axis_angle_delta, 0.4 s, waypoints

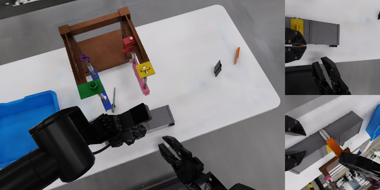R 293 -92 51, 88 31 -36, 48 -53 70, 32. L 350 -21 125, 0 -51 -86, -100 -1 1, 1. Camera 227 17 817, 33 -11 -94, -32 -95 0

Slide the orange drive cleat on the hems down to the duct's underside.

right position: 0.0 0.0 0.0; rotation: 0.17 -0.36 0.92 0.1; gripper: 3.1
left position: 0.0 0.0 -0.4; rotation: 0.03 0.44 -0.90 0.2; gripper: 0.0
